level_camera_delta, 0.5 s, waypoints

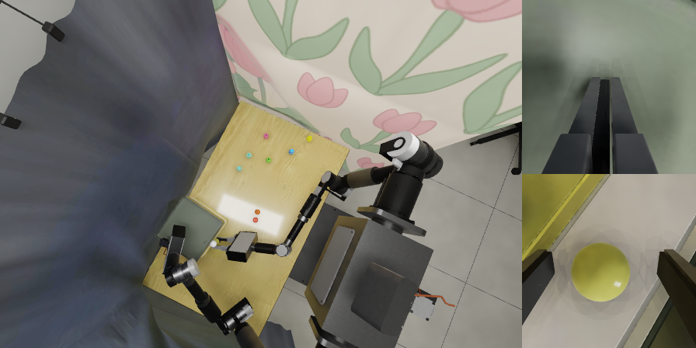R -190 1250 -158, -95 30 6, -30 -83 -46, 52. L -338 1130 -111, -23 91 35, 28 -28 92, 0. Camera 1359, 0 99 12, 100 0 0

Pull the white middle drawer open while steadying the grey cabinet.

R499501501500500500484 L500502499499499499501
